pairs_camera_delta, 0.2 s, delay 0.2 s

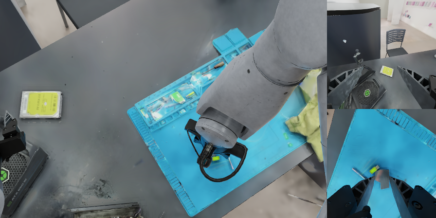R 115 92 965, 0 31 95, -88 -46 15, 31. L -311 30 711, -28 -55 79, 93 -35 9, 83. Camera 958, 0 -31 -95

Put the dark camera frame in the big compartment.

R: position x=-1 y=-6 z=-21 grip=-8 | L: grip=-1
